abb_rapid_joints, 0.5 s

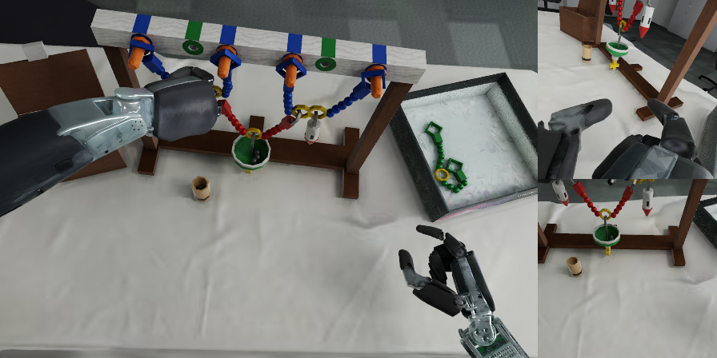R joints 8 -57 9 -118 -24 1 -15, 323 -263 147, 66 72 -21, 75 -61 25, 38, tips 9 12 127, 9 78 144, -2 35 87, -18 32 83, -36 29 82. L joints -101 48 -78 -76 -59 -24 -11, 500 73 243, 67 -10 -74, -10 -99 4, 3, tips -8 19 126, -4 56 141, 4 33 85, 21 31 80, 37 31 78. Camera 154 1 757, 40 -7 -91, -1 -100 7
T_ROB_R: MoveAbsJ [7.8,-57.4,8.6,-118.4,-24.0,1.1,-14.8], vmax, fine, tool0;
T_ROB_R: g_MoveTo 37.5;
T_ROB_R: Set_thumb [9.5,12.5,126.8];
T_ROB_R: Set_index [8.8,78.5,143.6];
T_ROB_R: Set_middle [-1.9,35.5,86.5];
T_ROB_R: Set_ring [-18.4,31.8,83.3];
T_ROB_R: Set_little [-35.8,29.4,82.0];
T_ROB_L: MoveAbsJ [-101.2,48.3,-77.9,-75.7,-58.9,-23.9,-11.1], vmax, fine, tool0;
T_ROB_L: g_MoveTo 3.1;
T_ROB_L: Set_thumb [-7.8,18.8,125.7];
T_ROB_L: Set_index [-3.9,56.0,140.8];
T_ROB_L: Set_middle [4.4,33.5,84.8];
T_ROB_L: Set_ring [20.6,31.1,80.5];
T_ROB_L: Set_little [37.1,31.1,77.8];

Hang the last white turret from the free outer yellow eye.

T_ROB_R: g_MoveTo 39.7;
T_ROB_R: Set_index [8.8,78.2,143.6];
T_ROB_R: Set_little [-35.8,29.5,81.9];
T_ROB_L: MoveAbsJ [-100.9,50.9,-77.9,-81.7,-57.5,-22.3,-14.1], vmax, fine, tool0;
T_ROB_L: g_MoveTo 0.0;
T_ROB_L: Set_thumb [-7.7,18.1,125.8];
T_ROB_L: Set_index [-3.9,56.3,140.9];
T_ROB_L: Set_middle [4.4,33.5,84.6];
T_ROB_L: Set_little [37.1,31.2,77.7];
